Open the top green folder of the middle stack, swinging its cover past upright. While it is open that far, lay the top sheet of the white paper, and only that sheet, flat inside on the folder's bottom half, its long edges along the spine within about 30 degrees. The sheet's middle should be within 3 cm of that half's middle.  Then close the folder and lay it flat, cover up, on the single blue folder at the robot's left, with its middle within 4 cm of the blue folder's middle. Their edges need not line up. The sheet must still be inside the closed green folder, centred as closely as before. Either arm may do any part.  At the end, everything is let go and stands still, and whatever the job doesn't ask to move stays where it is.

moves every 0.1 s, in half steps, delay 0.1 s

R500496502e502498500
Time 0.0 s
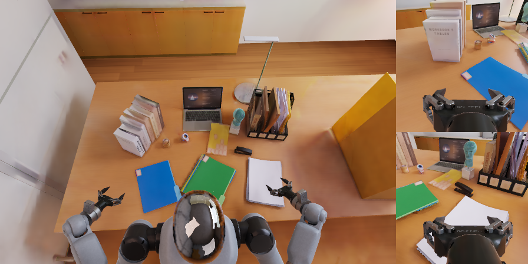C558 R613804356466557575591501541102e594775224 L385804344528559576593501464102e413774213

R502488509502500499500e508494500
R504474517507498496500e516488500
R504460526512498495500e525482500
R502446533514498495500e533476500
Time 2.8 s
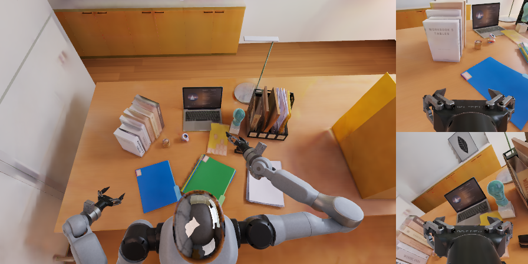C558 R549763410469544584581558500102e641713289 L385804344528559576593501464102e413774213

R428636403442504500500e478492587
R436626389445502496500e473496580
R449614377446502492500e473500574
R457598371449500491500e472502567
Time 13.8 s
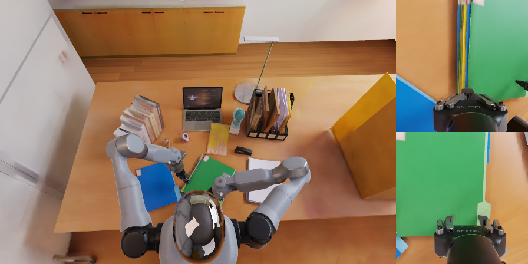C558 R527833338495600506588507453062e615724337 L486833359527594479583466456000e424685349

R492498506
R492498506
R492496506
R492496506
R492496506
R500500500500500500500
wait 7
R495500503
R490500506501500502500
R490500506
R487498509
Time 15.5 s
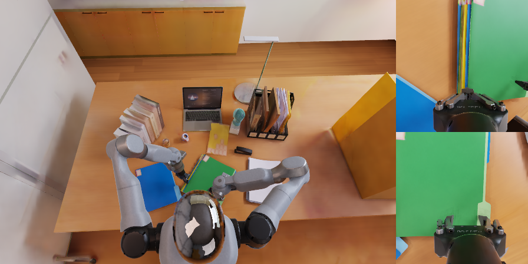C558 R527833338496600506588506453062e615724338 L485833360527594479583466456000e424685348

R483498510503498503500
R485496511
R487496511 L505500497
R489494510 L505500495
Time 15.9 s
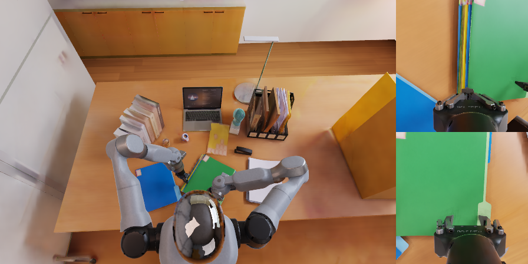C558 R526833338496600505588506453063e614725339 L485833360527594480583467455000e424685348

R489494510 L505500495
R489494510 L505500495
R489494510 L505500495
R489494510 L505500495
R500500500500500500500 L505500495
L505500495
L505500495
L505500495
L505500495
L505500495
L505500495
L505500495
L505500495
L505500495
L505500495
L505500495
R497500503 L505500495
R497502503501500502500 L505500495
R497504505503500503500 L505500495
R496504507 L505500495
R496504507 L505500495
R496504507 L505500495
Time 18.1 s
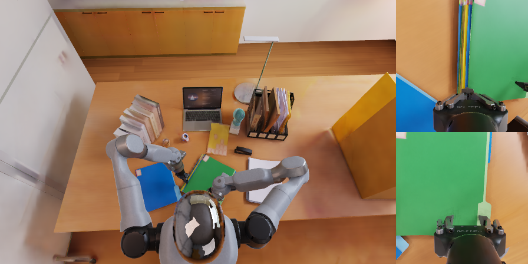C558 R526833337495600506588507453062e615725338 L485833360527594480583467455000e424685348

R496496507503500505500 L505500495
R496490507505500505500 L505500495
R496480507508500510500 L505500495
R494472507509500515500 L505500495
R497470505513500522500 L508500494
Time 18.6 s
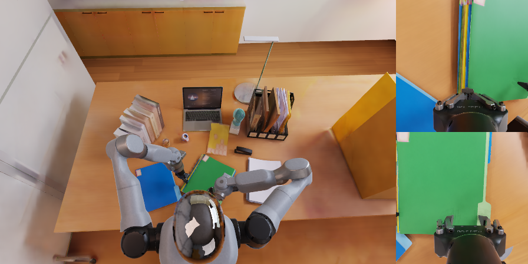C558 R526831338490599508587512453062e619724334 L485833360527594480583467455000e424685348

R497472503517500529500 L508498494
R498474500518500534500 L510498494
R499476498516500533500e558468403 L510498494
R500478498516502533500e549464405 L510498494
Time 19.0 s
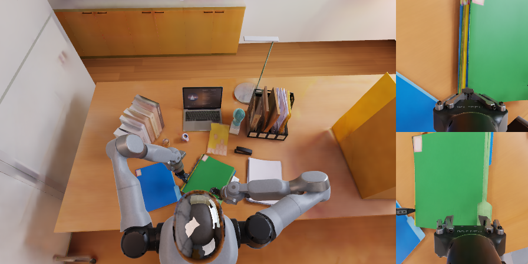C558 R526826338471594519583535456062e631721316 L484833360526594480583468455000e424685348

R504480501519500532500 L512498493
R505482497517500531500 L512498493
R503482497517502531500 L512496493
R504484499516502533500 L512496493
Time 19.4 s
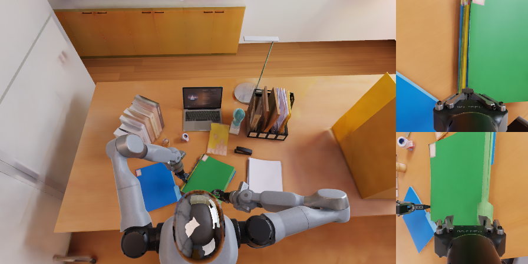C558 R526822338450581530572558463062e640717295 L484833360526595480583468455000e424685348

R503486497516502533500 L513496491
R507488498517502531500e505492450 L515496491
R503488495514500533500 L515496491
R504494501508502518500 L515496491
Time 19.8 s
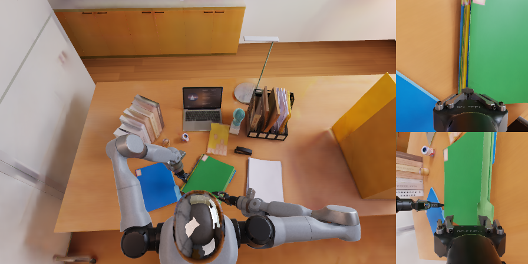C558 R526819338433563539556578471062e642716280 L483833361526595480584468455000e424685348

L517496490
R496496499 L515496491
R497496497 L515496491
R497496497 L515496491
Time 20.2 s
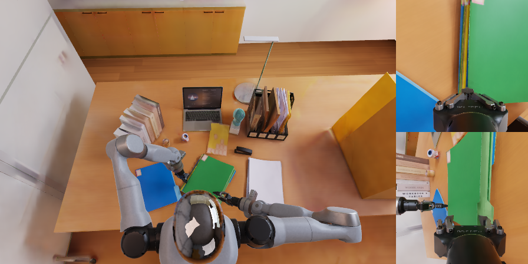C558 R527819338431559541552581472062e642716279 L484833361526595480583468455000e424685348

R494496499 L515496491
R494496499 L515496491
R494496499 L515496491
R494496499 L513496491
R494496499 L513496491
R494504499493498486500 L515496491
R492510500485498471500 L515496491
R486502505485498469500 L508498494
R484502504485498469500 L505500495
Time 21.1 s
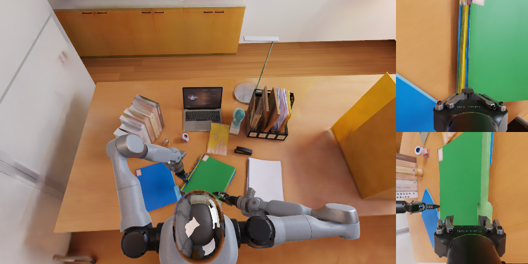C558 R528822338440572536563570466062e641716285 L485833360527594480583467455000e424685348

R486506505484498467500e470480635 L505500495
R484506504484496467500e453474651 L503500497
R486510505486494467500 L503500497
R488514505486496467500 L503500497
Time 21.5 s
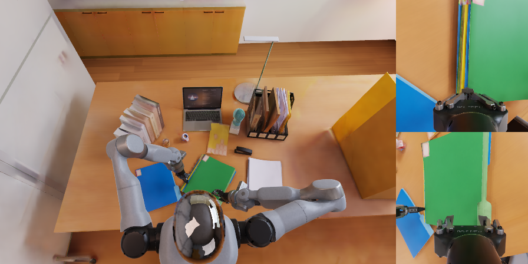C558 R527825338460588525577547457062e635713310 L485833360527594480583467456000e424685349

R492518506486496467500
R492520508484496467500e427522601
R499518506487498472500e443534570
R501516504489500479500
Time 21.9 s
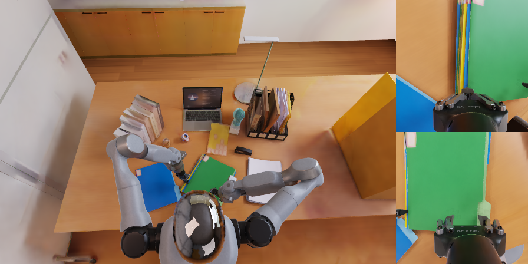C558 R527829337483598513586521454062e621714332 L486833359527594479583466456000e424685349

R507516498492500483500 L497500503
R508514500495500488500e487532511 L497500503
R502510499496502493500e501540496 L497500503
R493508502 L497500503
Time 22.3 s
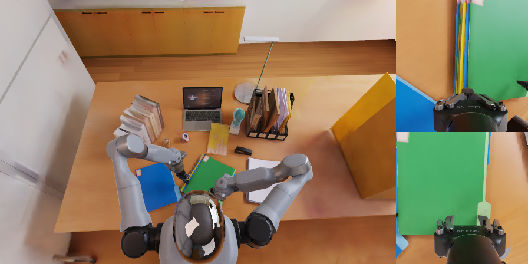C558 R527832337493599508588509454061e615718338 L486833359527594479583466456000e424685349

R493504504 L497500503
R492504506
R490506508e499518498
R490508508e501522496
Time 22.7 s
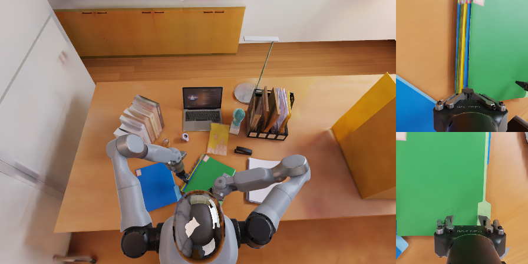C558 R527832337495600507588508453062e614722339 L486833359527594479583466456000e424685349

R490508508
R494506509
R494506507
R494506507501500502507
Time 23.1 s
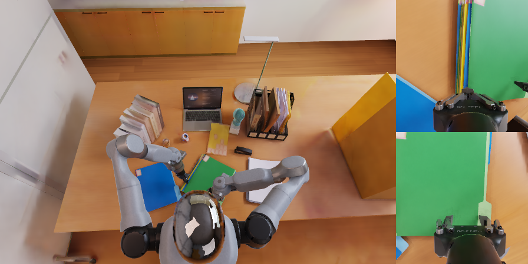C558 R526833337495600506588507453064e615724338 L486833360527594479583466456000e424685349

R494506507
R494506507
R494506507
R494506507
R494504509
R494504509
R494506507
R494500509
R494494509
R494482509506500510500
R494472509511500515500
R496470507515500522500 L503500497
R497472503516498527500 L505500497
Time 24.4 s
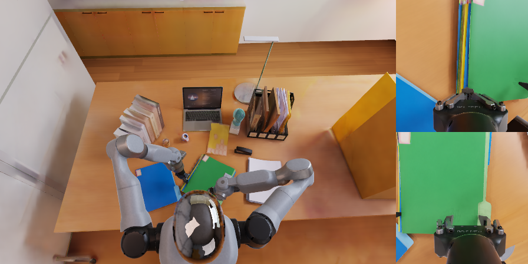C558 R525829339487599511587517454062e620723332 L485833360527594479583467456000e424685349

R511480490511502528500
R510482492513502530500
R515486489515502531500e556470393
R513488489515502531500e545468396
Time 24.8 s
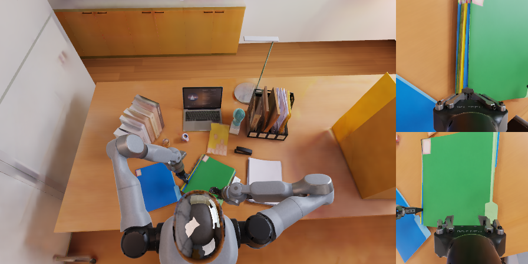C558 R524824340465591523581542459061e633720312 L485833359527594479583466456000e424685349

R515490489513502528500
R517492492513504528500
R516494494513504530500
R518498494513504530500
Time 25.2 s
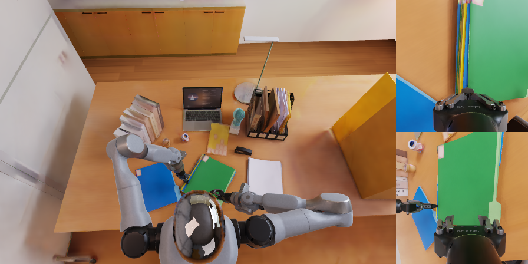C558 R524820339444576533568565466061e641717291 L486833359527594479583466456000e424685349

R520500495513504528500
R518502492513502528500
R516508494506502516500
R516516496
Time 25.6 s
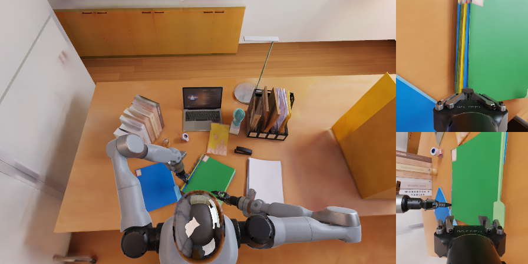C558 R525817338430558541552581474061e642716279 L486833359527594479583466456000e424685349

R504506499
R502506499
R502506499
R505506497
R502504499
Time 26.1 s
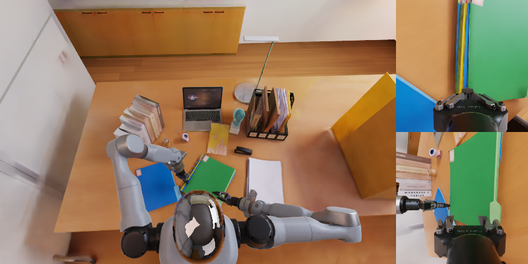C558 R526818338430558541551582473061e642716279 L486833359527594479583466456000e424685349

hold
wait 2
R502508499493500486500
R505514497486500474500
R493500502487498472500
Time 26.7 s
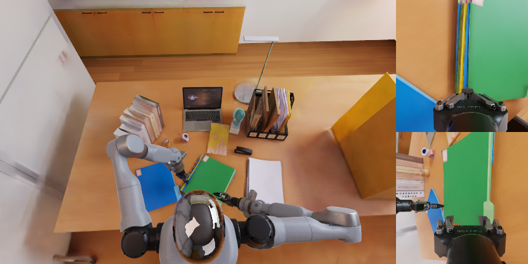C558 R528822337435566538558575468061e642716281 L486833359527594479583466456000e424685349

R493502504487498472500
R491502504487498472500
R493504502487498472500e476480620
R491504502487496472500e463474635
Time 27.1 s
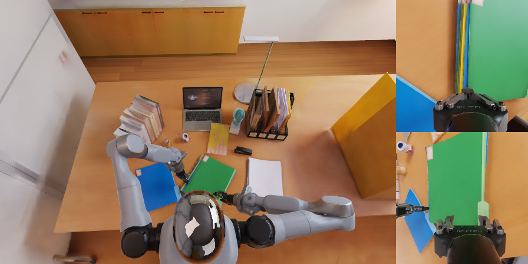C558 R529825337452583530572556459061e640716293 L486833359527594479583466456000e424685349

R498508500487494470500
R495508503487496472500
R493510504487498472500
R494510509490498475500
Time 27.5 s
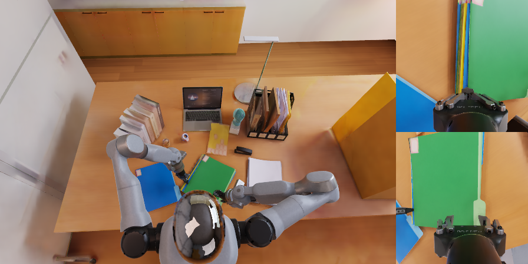C558 R530827336472594518582534454061e631713317 L486833359527594479583466456000e424685349

R492510506492496482500e458520559
R495510505493498486500e472530536
R495510505493500488500
R493508504493500486500
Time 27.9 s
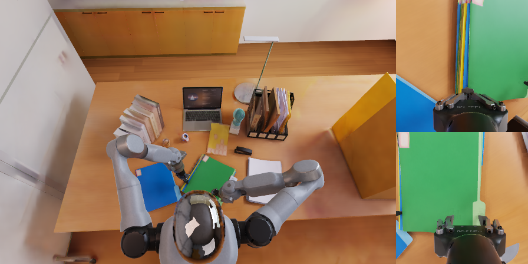C558 R530830336485598511587518453061e622716330 L486833359527594479583466456000e424685349

R494508507495500486500
R495508505496498491500e481532518
R497504503e498530500
R496500501
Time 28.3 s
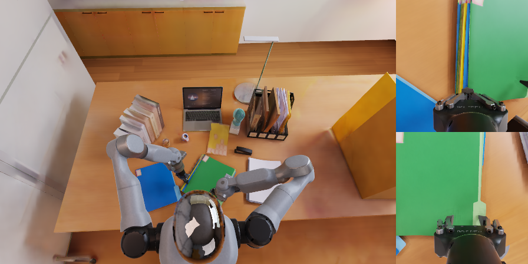C558 R529832336494600507588509453061e617718337 L486833359527594479583466456000e424685349

hold
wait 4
R495500503
R490504506
R488510507
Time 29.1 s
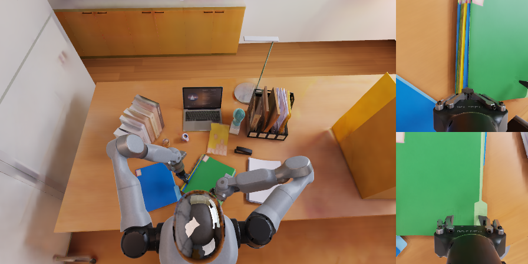C558 R529832337494600507588509453061e617720337 L486833359527594479583466456000e424685349

R488508505e493522504
R490506506e496524501
R490504506
R490500506
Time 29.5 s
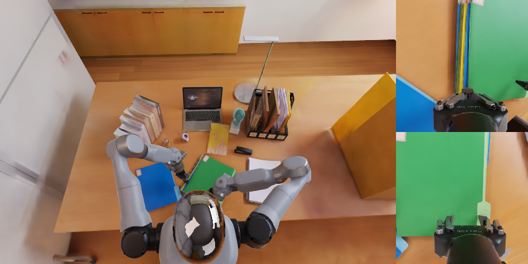C558 R527833338494600507588508453062e615723338 L486833359527594479583466456000e424685349

R488498507
R485498509
R485496509
R487496509
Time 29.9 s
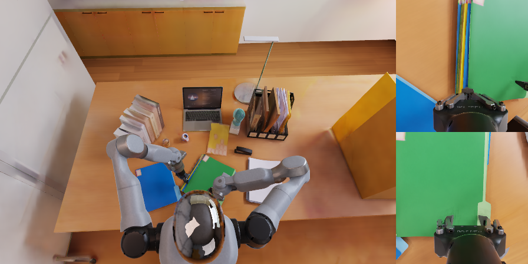C558 R527833338495600506588507453062e615723338 L486833360527594479583466456000e424685349

R488496507e500510498
R488496507e500510498
R488496507
R489496510
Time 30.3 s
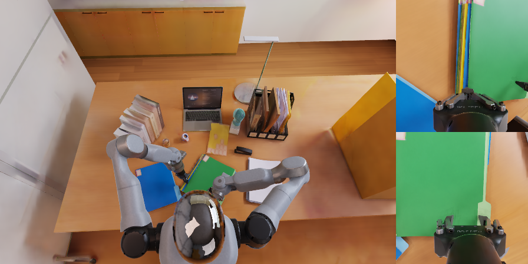C558 R526833338495600506588507453062e615724338 L485833360527594479583466456000e424685349

R489496510
R500500500500500500500
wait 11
R498502501
R497502503
R497504503501500502500
R497504505
R495506505
R494506507503498503500
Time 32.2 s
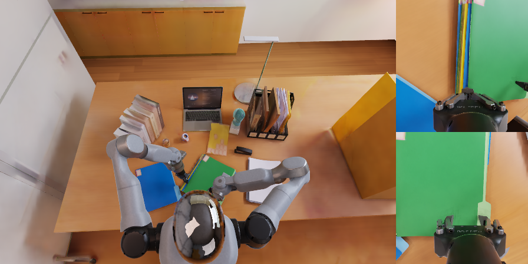C558 R526833338495600506588507453062e615724338 L485833360527594479583466456000e424685349

R495506505
R497506505
R497500505
R496494507
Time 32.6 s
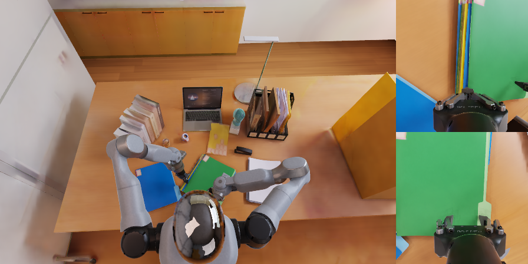C558 R526833338494600507588508453063e616724337 L485833360527594479583466456000e424685349

R494482507504500507500
R494472507507500512500
R497468505513500522500 L501500496
R497470505516500527500 L503498495
R500474500517500531500 L506498493
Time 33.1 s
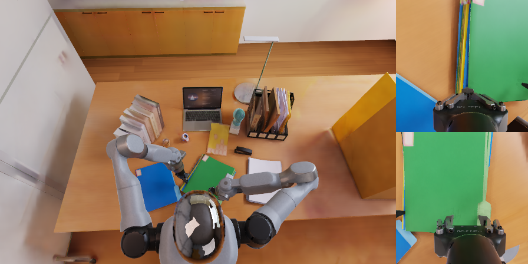C558 R526828338483598513586521454063e623722328 L485833360527594480583467455000e424685349

R499476498516500533500e563468400 L506498493
R501478496516502533500e554466396 L508496492
R504478499519500532500 L508496492
R505480497518500534500 L508496492
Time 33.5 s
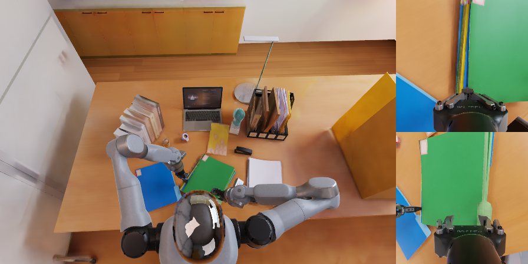C558 R526824338461589524579545458063e636718307 L484833360526594480583467455000e424685349

R503482495516502533500 L508496492
R505486495516502533500e518488406 L508496492
R510492494515502531500e511488424 L506498493
R517500496513502528500 L501500496
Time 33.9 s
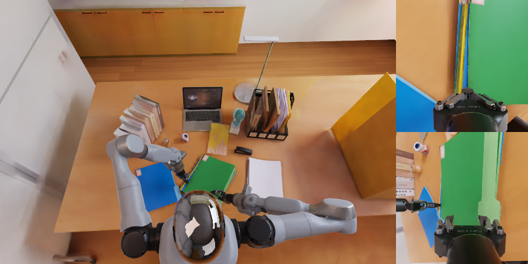C558 R525819338440572535564570467061e642716286 L486833360527594480583466456000e424685349

R516500496515502531500
R516508494506502516500
R515516491
R505506497
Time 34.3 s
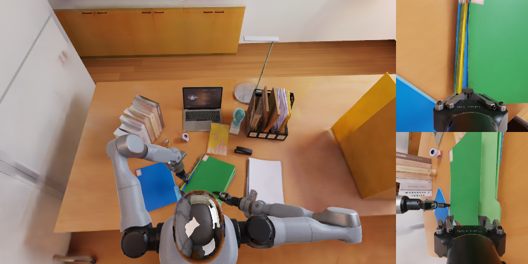C558 R526818338429557541551582473061e642716279 L486833359527594479583466456000e424685349

R502504499
R502504499
R502504499
hold
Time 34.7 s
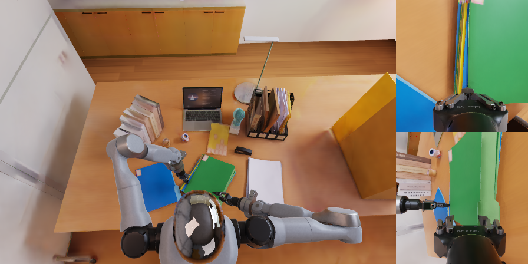C558 R527818338430558541551582473061e642716278 L486833359527594479583466456000e424685348

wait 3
R491478502
R483456504499502498500
R469426517501502502500 L484474514493500488500
R462412525 L469448531488500476500
R458404535503498505500 L462442558490494473500
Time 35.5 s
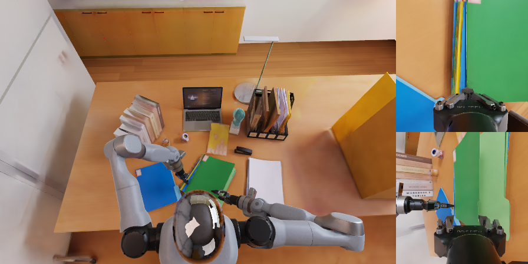C558 R524810339431560540552580471061e642716273 L485829359533591474580458456000e421685348

R451400537505496505500 L475442558493494471500e470496486
R451414537505496503500 L491454549494492474500e499492496
R450430533503496503500 L492466546499492481500
R453438531 L496470540498492483500
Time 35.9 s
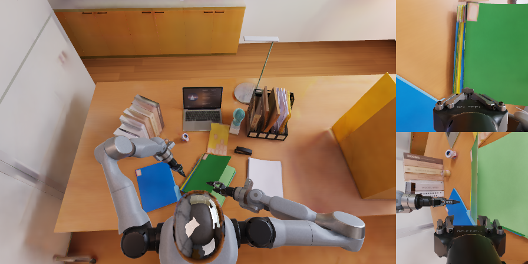C558 R515794346429558540550582471061e642716274 L482818368552580470571440463000e413685345

R470458519 L495482526499494489500e514494503
R466464520 L499482527499496487500e525490506
R455462530504500501500 L501472529500496484500
R444452533506498501500 L494472538500492484500
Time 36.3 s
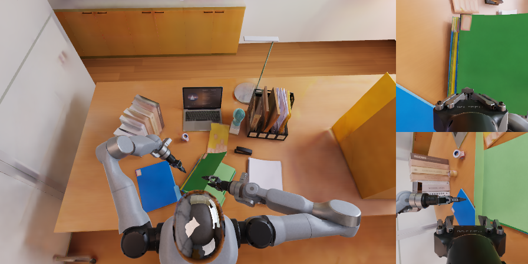C558 R508786351428557540549582471061e641714286 L483813372562573470565431467000e415686346

R462468519 L494484523499494489500e517500506
R461476523e477478575 L500480525499496487500e526500511
R450476533502502499500 L498472531498496483500
R438468540507502498500 L496470538499492481500
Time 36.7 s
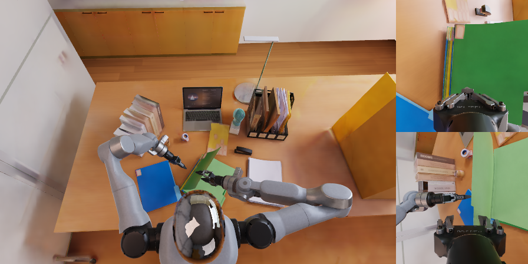C558 R500780356428556541549583472061e638711303 L484807377571564471557423471000e416687347

R460480521 L496486524499494489500e513506507
R459486523501502502500 L500478525499496487500e518506509
R450490535502504499500 L500470531498496483500
R442488533 L495472536498492483500
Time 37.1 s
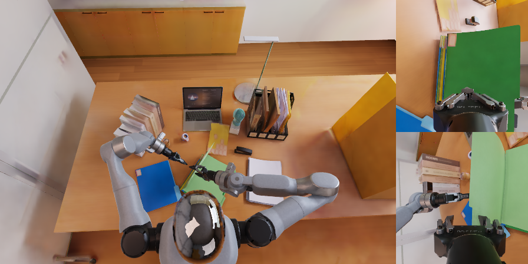C558 R491776362430557544550582473061e631715317 L486801381580554473548416475000e416690348

R447492528504502501500 L497488520500496492500
R456498528 L498496510
R462500521 L499498504
R470502519502502500500
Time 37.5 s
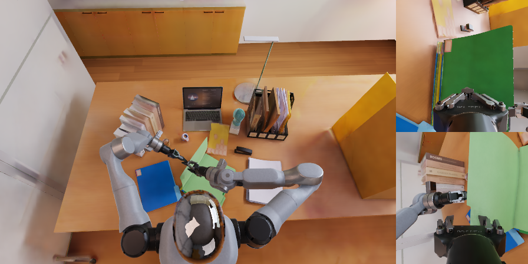C558 R481775368431556546549583474061e623721329 L485799385583549474544413477000e415692348

R475502516
R477502511
R484500513500502498500 Le512498503
R487500509 Le512496503
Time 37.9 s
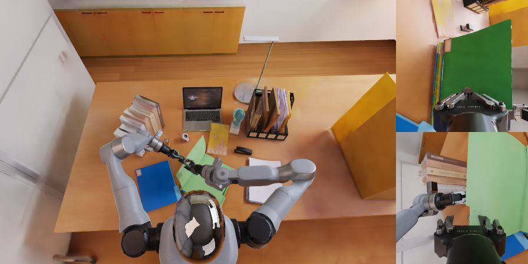C558 R476776371432556547549583473061e618723335 L485799385583549474544413476000e415692348

R486498507e489518510
R488500505e490520506
R488500505
R490500508502502500500
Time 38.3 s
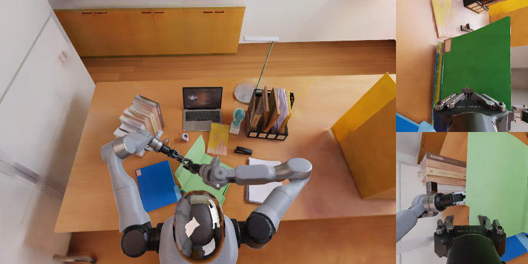C558 R474777372432556547550582473061e616725337 L485799385583550474544414476000e416692348

R490500508
R493500502
hold
hold
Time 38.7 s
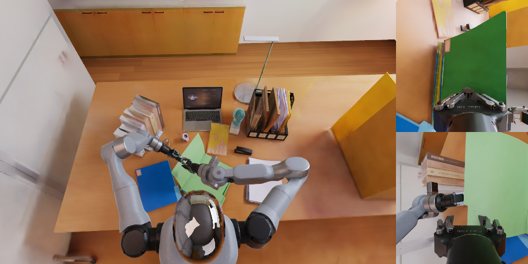C558 R473777373433556548549583473061e614725338 L485799385583549475544414476000e416692348

hold
hold
hold
R529506493499500496490
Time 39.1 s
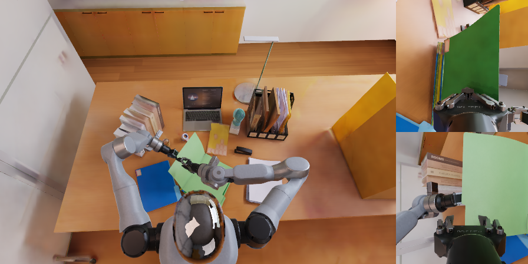C558 R473777373433556548549583473061e615725338 L485799385583549475544414476000e416692348

R558512484498502493490
R569512482498504491493
R567510480498502491489
R567508480498502491491
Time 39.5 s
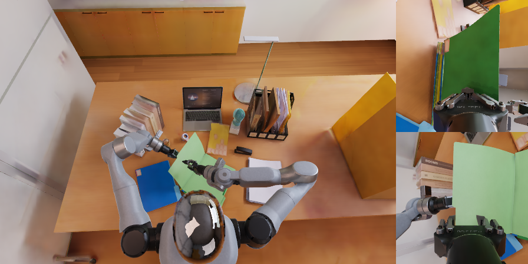C558 R483779371436560548553580471050e622723330 L485799385583549475544414476000e416692348

R569510481498504491494
R567510480498502491489
R567510480496502491490
R562510483498504491493e534472441
